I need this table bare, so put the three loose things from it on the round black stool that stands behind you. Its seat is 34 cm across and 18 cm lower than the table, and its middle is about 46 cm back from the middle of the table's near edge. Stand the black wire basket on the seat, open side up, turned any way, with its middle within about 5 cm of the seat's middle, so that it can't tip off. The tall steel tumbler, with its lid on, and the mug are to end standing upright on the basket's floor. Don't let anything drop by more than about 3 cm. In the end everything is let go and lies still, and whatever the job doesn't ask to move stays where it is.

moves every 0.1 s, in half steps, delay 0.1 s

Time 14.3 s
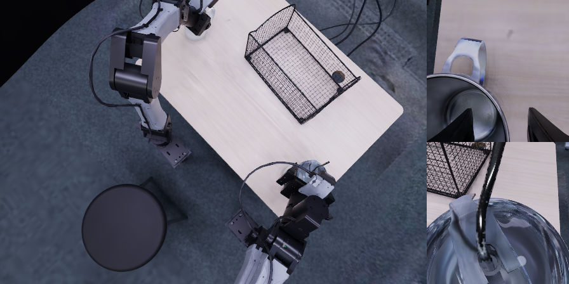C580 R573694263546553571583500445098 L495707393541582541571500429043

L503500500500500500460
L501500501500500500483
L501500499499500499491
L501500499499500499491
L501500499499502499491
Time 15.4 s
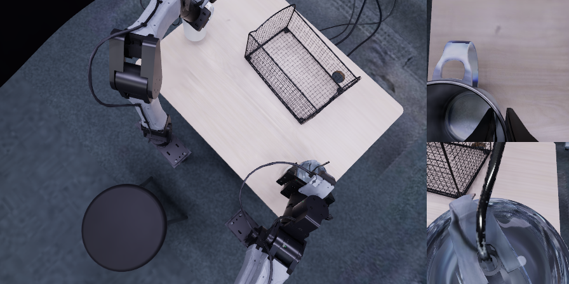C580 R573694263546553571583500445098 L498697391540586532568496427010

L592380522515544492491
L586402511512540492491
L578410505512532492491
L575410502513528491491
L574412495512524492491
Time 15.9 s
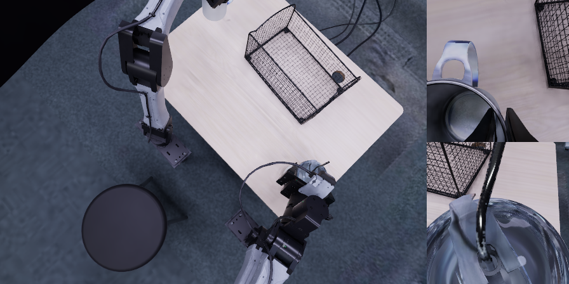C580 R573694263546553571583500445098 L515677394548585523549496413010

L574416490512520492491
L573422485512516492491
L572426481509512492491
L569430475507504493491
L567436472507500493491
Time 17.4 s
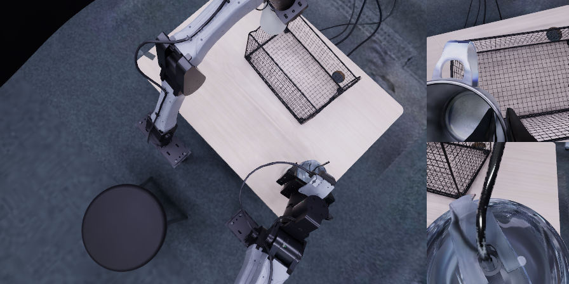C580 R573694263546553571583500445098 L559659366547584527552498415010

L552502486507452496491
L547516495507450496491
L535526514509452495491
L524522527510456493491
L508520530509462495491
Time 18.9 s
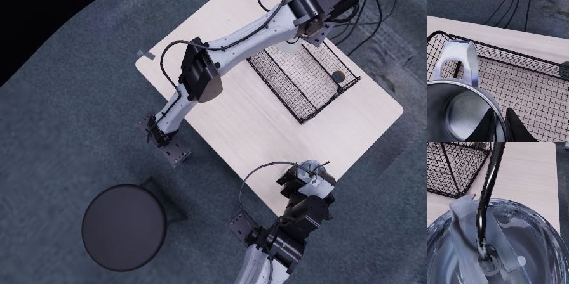C580 R573694263546553571583500445098 L572675365533583545581499442010

L495496513506494500491
L494492511506496500491
L497490511506496500491
L495490510506496500491
L497490511507496499491
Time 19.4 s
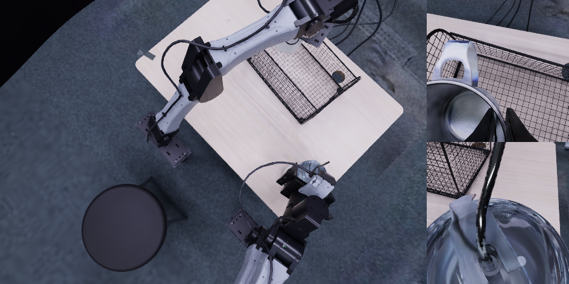C580 R573694263546553571583500445098 L572676366532583545582500443010

L495488510507498499491
L495490507
L494492503
L496488501
L497488500
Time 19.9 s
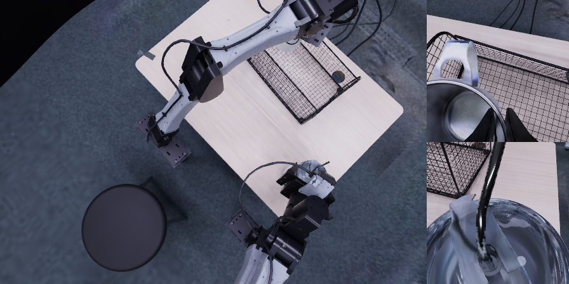C580 R573694263546553571583500445098 L572676367531582547583501444010

L497488500
L499488499
L499486499
L499486499
L499486499
L499488499
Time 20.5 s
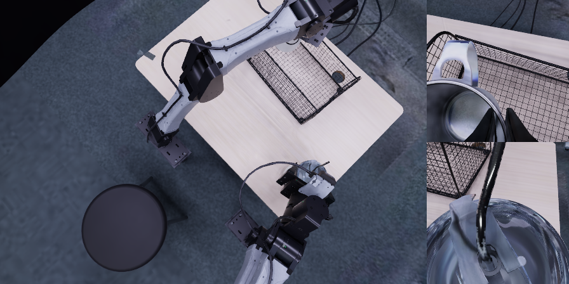C580 R573694263546553571583500445098 L572676367531582547583501444010

L499490499
L500494500
hold
hold
hold
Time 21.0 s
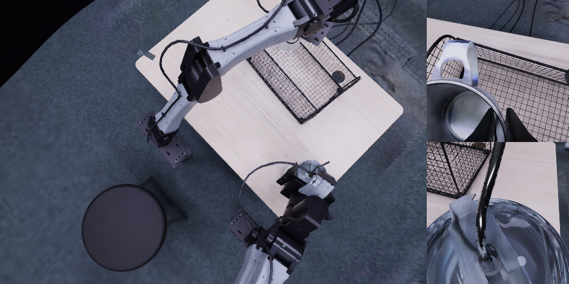C580 R573694263546553571583500445098 L572674367532582548582501443010

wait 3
L501524499
L501544499
L497570497
L493576498
L492576497
L493572495
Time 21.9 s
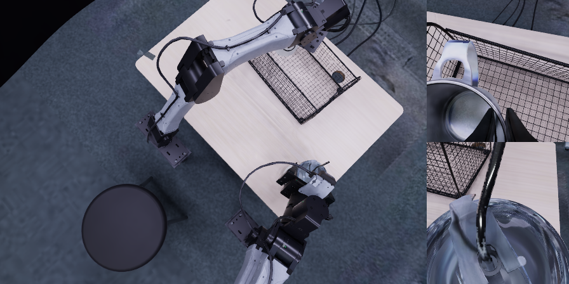C580 R573694263546553571583500445098 L573686367532582548582501443010

L492566494
L493556495
L493544495
L494524497
L494522497
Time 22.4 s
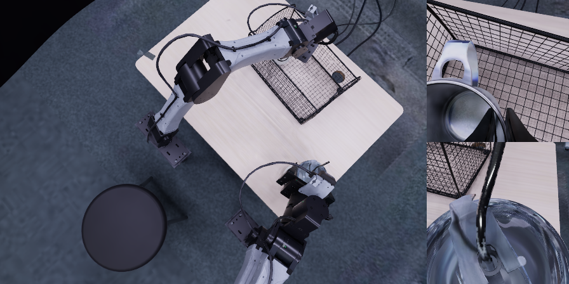C580 R573694263546553571583500445098 L572700367532582548582501443010

L497520497
L497522497
L496522498
L496522498
L496524498
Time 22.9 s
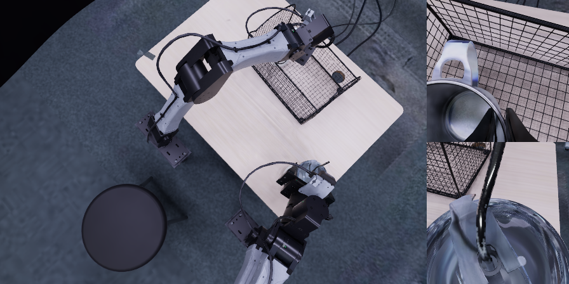C580 R573694263546553571583500445098 L572703367532581548582501443010

L496526496
L496526496
L494522497
L494518497
L493520495
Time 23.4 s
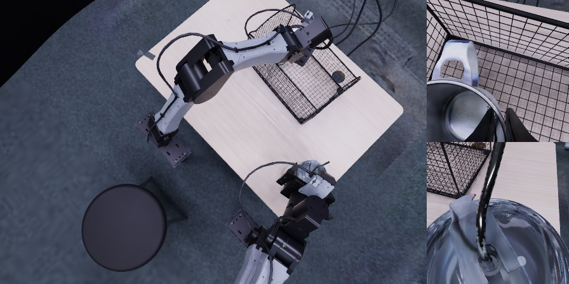C580 R573694263546553571583500445098 L572704367533581549582500443010

L494518497
L494520497497500503533
L494518497496500504533
L495518494496500504521
L499512496
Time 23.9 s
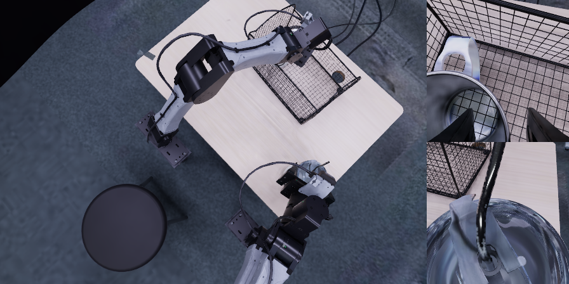C580 R573694263546553571583500445098 L572705367533581549582501443041

L500510497
L499510499
L500510497
L503508497
L501508499
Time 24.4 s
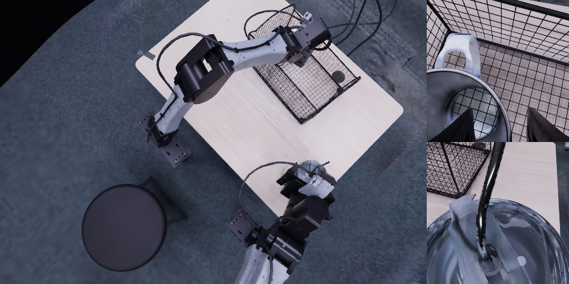C580 R573694263546553571583500445098 L572706366532582548582501443041

L501508499
L501508499
L501506499
L501506501
L501506501
L500504500
L501504499
hold
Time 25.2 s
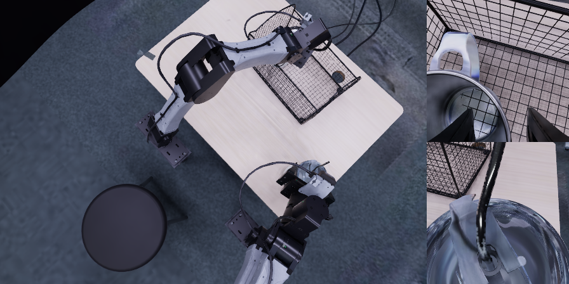C580 R573694263546553571583500445098 L572706366532582547582501443041

hold
hold
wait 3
R500500500500500500460
R500502500500500500460
R500502500500500500460
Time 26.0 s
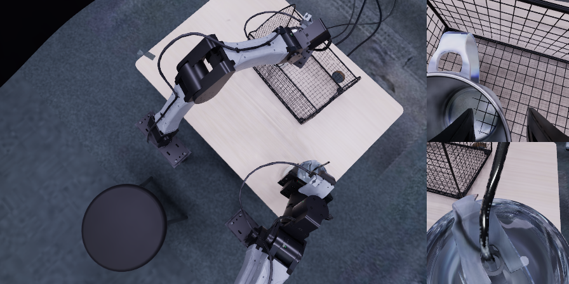C580 R573694263546553571584500445087 L572707366532582547582501443041

R500502500500500500460
R500502500500500500460
R500474500
R500448500
R504420510
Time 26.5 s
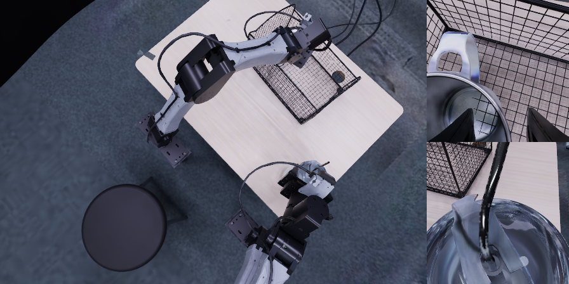C580 R572693262545557569584501445087 L572707366532582547582501443041

R512396525507502493490
R514380533512502492490
R513406523512504492490
R514416528510506493490
R515420538507508496490
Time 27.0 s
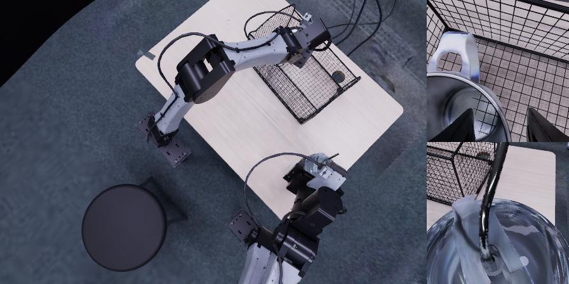C580 R573680267544557569584499446087 L572707366532582547582501443042

R519400548510508496490
R518416535510510496490
R520416534512510495490
R516416539510508496490
R519406550510508496490
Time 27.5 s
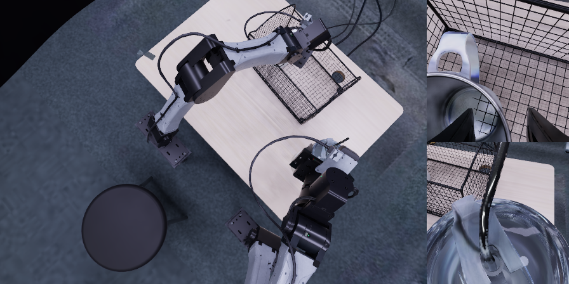C580 R576668276545558568584499445087 L572707366532582547582501443042

R515420538512508495490
R516420539512506495490
R516420542510506496490
R516418548510504496490
R515416549510504496490
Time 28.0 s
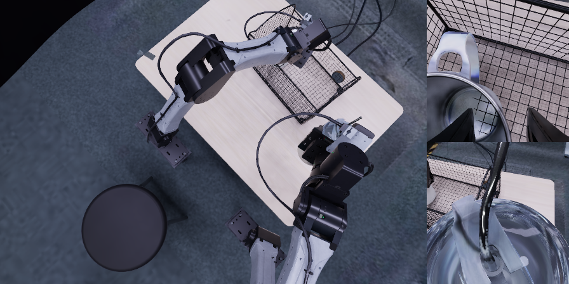C580 R578657286545558568584499445087 L572707366532582547582501443042

R514418552510502496490
R515418562510500496490 L501476501
R514420566510498496490 L501454501
R511428568510494496490 L506430503
R508434571510492496490 L507414505504500496500
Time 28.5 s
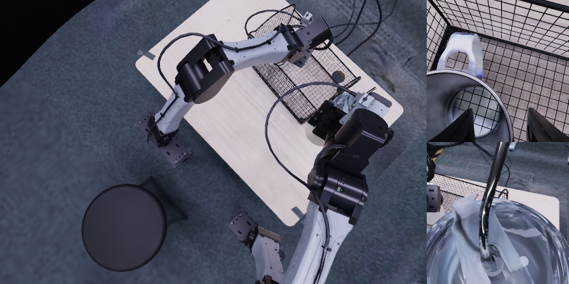C580 R581646299544558569585499447087 L571703366530584546582502443042

R505446571510490496490 L500402508506498495500
R502456571509488498490 L489396512506498495500
R500464554509488498490 L489406512506498495500
R500470559509490498490 L472408520507496493500
R502474568509490498490 L452410527507494496500
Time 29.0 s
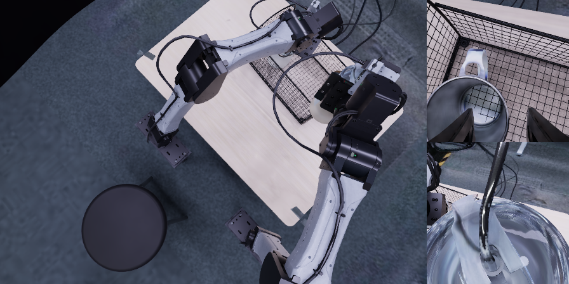C580 R583644313540558571587500451087 L570692366529584545582503443042

R503482581509492495490 L432408535507490496500
R504492582509492495490 L427396539512490492500
R506496581509494495490 L423398537512486489500
R508496577510496496490 L416410533510484491500
R509496575512498495490 L409432528507482493500
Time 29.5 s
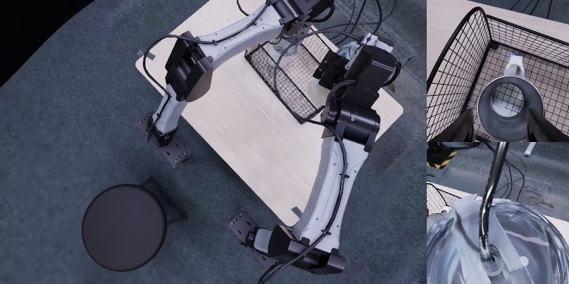C580 R584650329537559572589499455087 L558680373526583549587502451042

R509498575512500495490 L404450525504478496500
R510502574510502496490 L430466515503484497500
R512506573510504496490 L457472506503490497500
R512490549510506496490 L475478499504496499500
R512486543512506495490 L478480496
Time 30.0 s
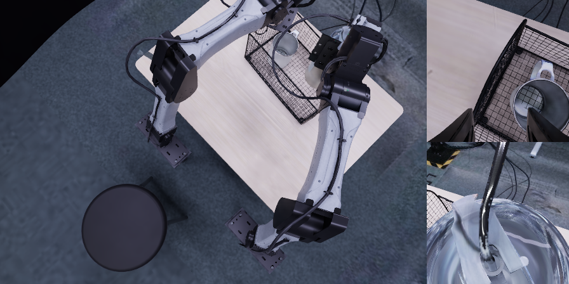C580 R585659344535560572590499457087 L549677377523583551591501458042

R512480540513508496490 L478480496
R512480543514508495490 L479476498504496499500
R510480532513506496490 L482476501506496497500
R509480527511506498490 L486484502
R512476525511506498490 L490496504
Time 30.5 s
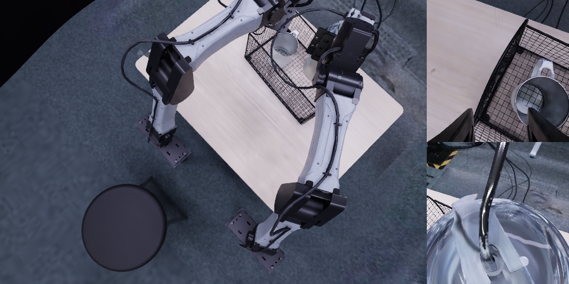C580 R586664350537560571589498455087 L546674376524582552591500459042

R510472526513506496490 L497502506
R507474523513506496490 L500504503
R507474523513506496490
R506472522511506498490
R509470522513506496490 L503504500
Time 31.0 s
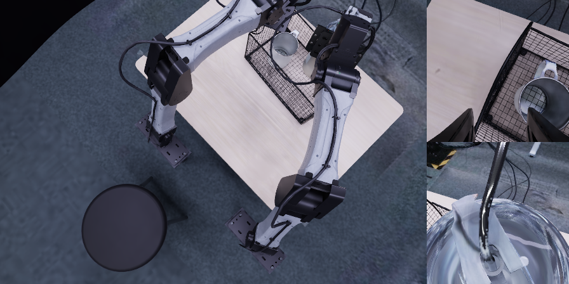C580 R587666353538559571589498454087 L546674376523582553592501460042

R509470519513504496490 L503504500
R508468515511504498490
R505466512511504498490
R505462509511504498490
R505462506511504498490
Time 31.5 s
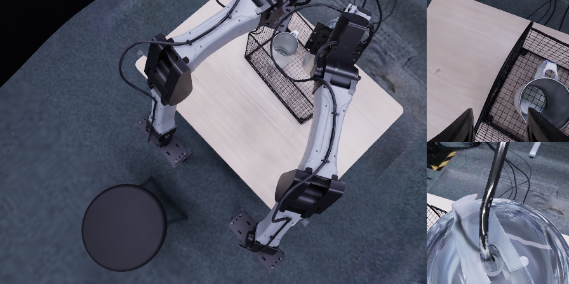C580 R587667355538559571589498454087 L546674376523582553592501460042

R505462506511504498490
R505466506510504496490
R504470504509504498490
R503478503506502497490
R501486501
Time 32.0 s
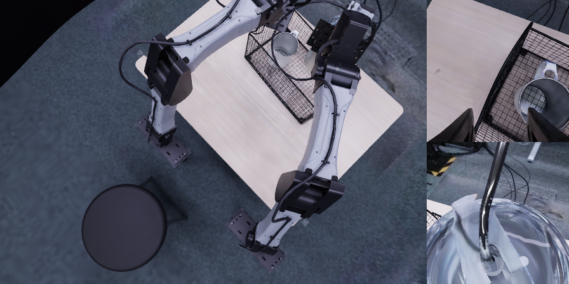C580 R588664356539556573588499453087 L546673376523581553592501460042

R501494501
hold
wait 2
R500522500
R500544500
R497580494
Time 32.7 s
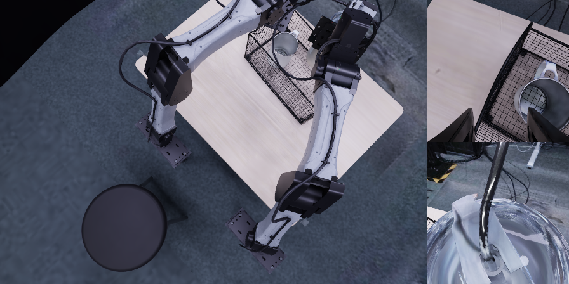C580 R589662358541551576588500452087 L546673376523581553592501460042

R495602483490500504490
R494592481491500502490
R494578481
R494566481
R494560481
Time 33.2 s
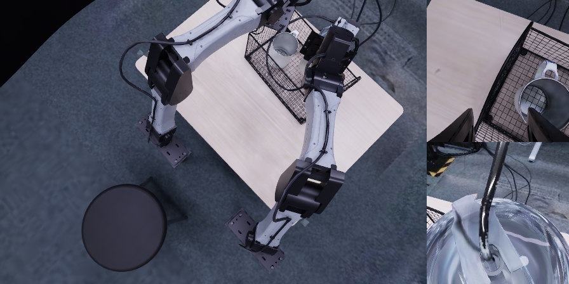C580 R589681358540554574588500452087 L546674376523582553592501460042

R494554481
R495536483
R495534483
R497536484
R495540483
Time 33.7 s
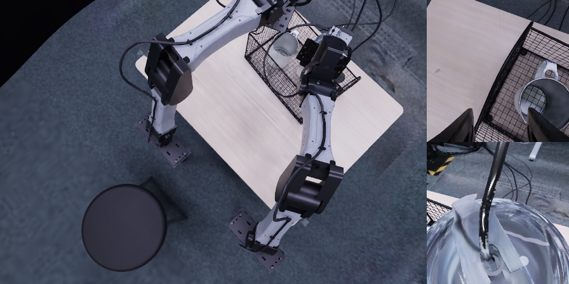C580 R589688358540553575588500452087 L546674376523582553592501460042

R495542483
R497542484494500503490
R495542486494500503490
R495546486494500503490
R494548484491500502490
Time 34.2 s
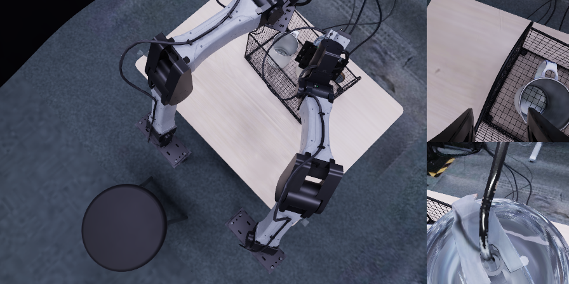C580 R588690358541551576588500452087 L546674376523582553592501460042

R495546483490500504490
R495540486491500502490
R495538486491500502490
R495540486491500502490
R495540486490500504514
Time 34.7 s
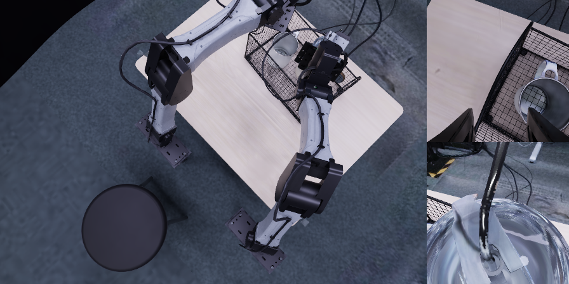C580 R588691357541552575588500452087 L546674376523582553592501460042

R496532487491500502512
R496528490493500504510
R496526490494500503500
R497518494
R499512496
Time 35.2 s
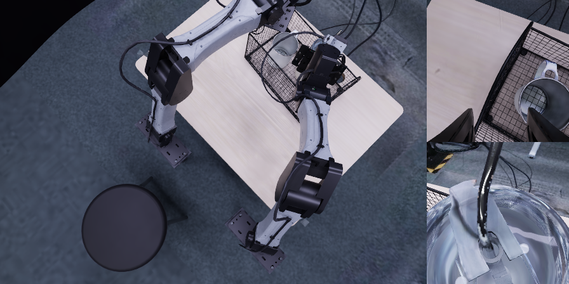C580 R588695356541554574588500452097 L546674376523582553592501460042

R499504499
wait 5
R495480491
R490460482
R483438472
R482406471
R482382468509500498500 L499500493496494498500
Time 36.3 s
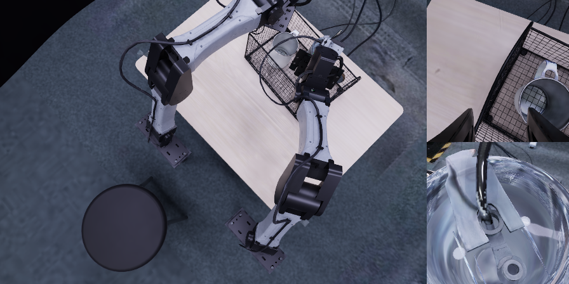C580 R586695352539558571588499453097 L546674376523582553592501460042

R483378464510500496500 L499502484493488495500
R487388468510500496500 L498500483490484495500
R503394462509500498500 L501496475488476489500
R515398454 L507492466485470484500
R519410467507500499500 L510484475490474482500
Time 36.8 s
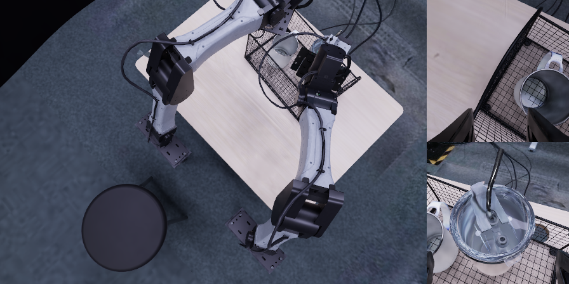C580 R582680344538559571588499453097 L544677372517586548595497470042

R532406463510498499500 L510482472488470481500
R543406458510496499500 L510484467485464481500
R549402450509496498500 L515488457483460478500
R551394449512494495500 L519490456481456474500
R549394450513492494500 L518490457481454474500
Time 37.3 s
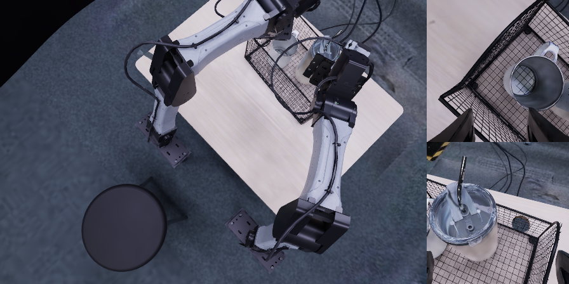C580 R590671334538562569587501451097 L545677365515589543599488492042

R548400449512492495500 L518490457479454473500
R549406447512492495500 L519492456479454473500
R551410449510492493500 L521492454479454473500
R549412447512492492500 L522494453477454475500
R549412447513492491500 L522494453477454475500
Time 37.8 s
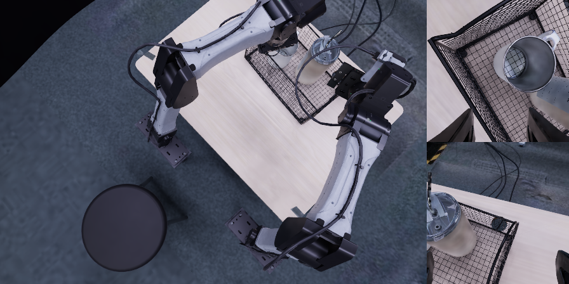C580 R602662323537562569587502451097 L548678356514593535595477521042

R545414448512492489500 L522494456479456476500
R539420457512492489500 L518492460481460479500
R530426465512492489500 L516492467482466484500
R517436477510492491500 L512490478488476487500
R512440478509494489500 L512490481489482488500
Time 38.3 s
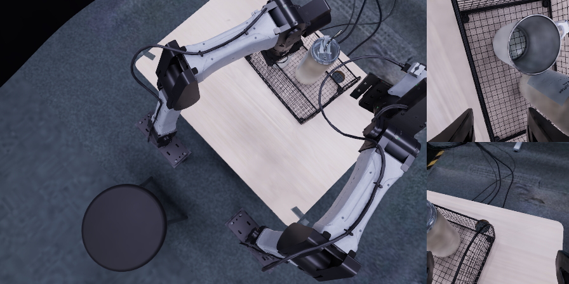C580 R611657315538560571587503451097 L550680350515595528585473545042

R512440478509494489500 L512490481491484490500
R514440477509496489500 L511490479492486491500
R514440477509496489500 L511490482492488491500
R511440479509496489500 L509490483493490493500
R511440479509496489500 L508490485492490494500
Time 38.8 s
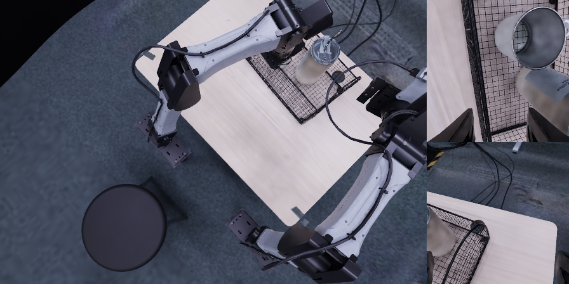C580 R614656312538559571587503451097 L551680348516595526579472554042

R511440479509496489500 L508490482492492494500
R511440479509498489500 L509490483493492493500
R506442483509496489500 L508488488495494494500
R502444487508496490500 L508488490497498494500
R499446490508496490500 L505488493
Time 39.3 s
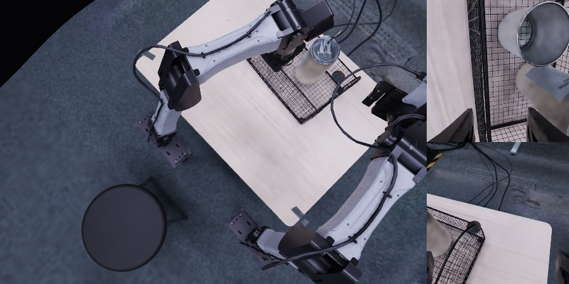C580 R616654310538559571587502451097 L551680346516596524576472559042

R500448492508496490500 L505488493
R500450492508496490500 L505488493
R500450492508496490500 L505488493
R499458493507498493500 L503488497
R499474496504498496500 L501488499
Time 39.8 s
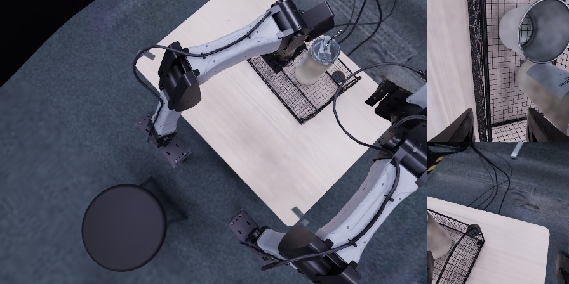C580 R616650310539556573588501452097 L552680345517596523576472559042

R499490499 L500490500
L500492500
R503506500 L500492500
R503504500 L497494500
R503504500 L497496500
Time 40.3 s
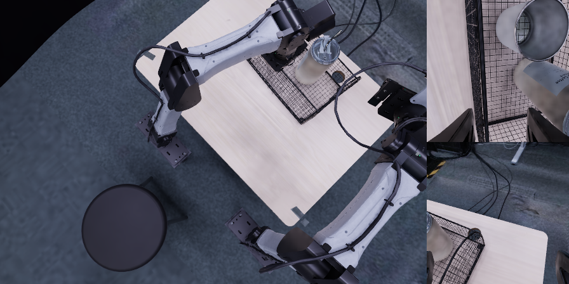C580 R615647309539554574588501453097 L553679345518596523576471559042

R501504501
R501504501
R501504501
R501504501
R501504501
R501504501
R501504501
R501504501
R501504501
R501504501
R501504501
R501504501
R501504501 L499516501495498510500
R501504501 L497528503492500518500
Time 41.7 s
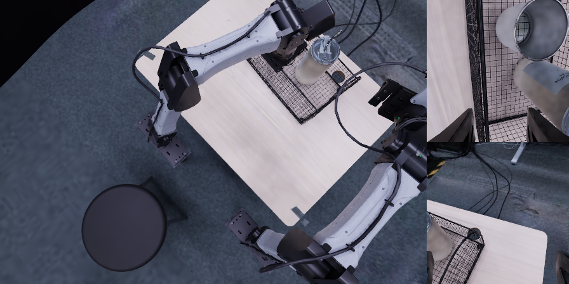C580 R615647309539554574588501453097 L551678345517596523576473559042

L504548507487500528500
L508578509483500537500
L508594509483500537500
L509590510486500532500
L505564509490500522500
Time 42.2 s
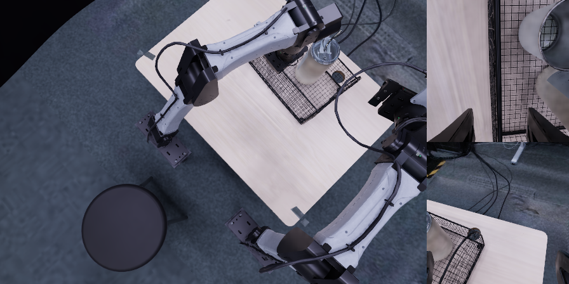C580 R615647309539554574588501453097 L551686345500599515579491560042

L505556509494500514500
L502554509495500510500
L500558508495502510500
L495560507495502513500
L491558505495500513500
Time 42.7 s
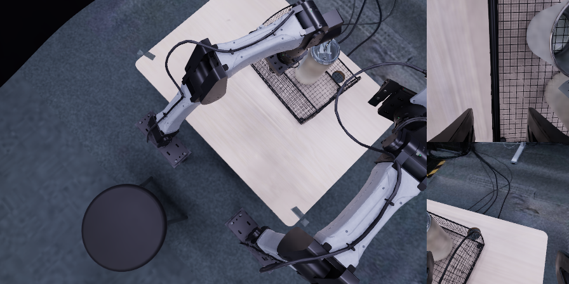C580 R616648309539555574588501453097 L552692345495599512580496560042

L493556507495500513500
L493558507495500513500
L493556507495500510500
L491560505495500510500
L488556505495500510500
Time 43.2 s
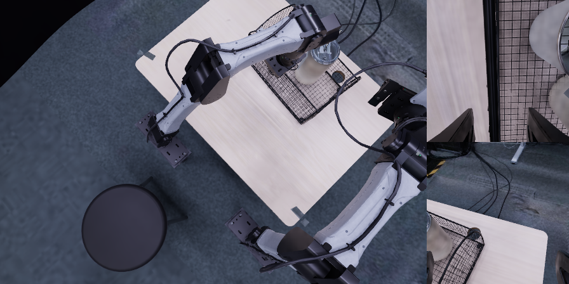C580 R616648309539555574588501453097 L552696345494599512580497560042

L490542507495500510500
L490532507497500508500
L491530505497500508500
L491530505497502508500
L491530505497502508500
L491530505497500508500
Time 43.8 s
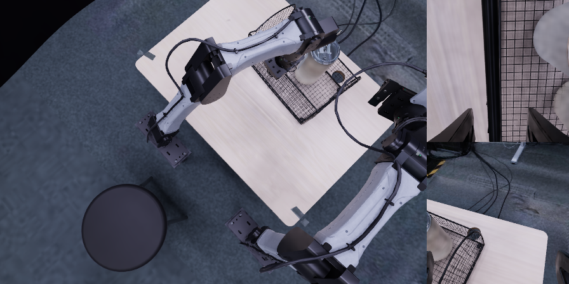C580 R616648309539555574588501453097 L552698345493599511580498560042

L493528504498500507500
L496524504498500507500
L497518503
L499510501
hold
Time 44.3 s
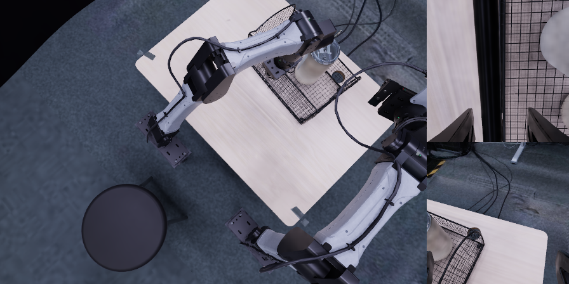C580 R616648309539555574588501453097 L551702346490599510580502560042

hold
hold
hold
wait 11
L501498501499500499460
L501498501499500499460
